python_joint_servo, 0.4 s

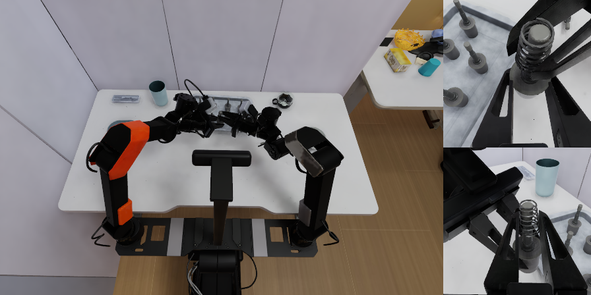R joints 29 110 -44 -67 35 -3, 364 -15 185, 42 91 -2, 91 -42 -2, 17. L joints -37 108 -70 -11 -24 17, 364 -13 140, 37 -79 -50, -91 -42 -1, 25. Camera -163 -8 873, 49 -1 -87, 1 -100 2
right.servo_j([0.513, 1.921, -0.772, -1.162, 0.615, -0.048])
right.gripper.move(0.017)
left.servo_j([-0.643, 1.887, -1.214, -0.193, -0.422, 0.304])
left.gripper.move(0.025)

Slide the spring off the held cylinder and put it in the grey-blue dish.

right.servo_j([0.488, 1.812, -0.804, -1.051, 0.638, -0.043])
right.gripper.move(0.002)
left.servo_j([-0.576, 1.938, -1.261, -0.161, -0.478, 0.333])
left.gripper.move(0.014)
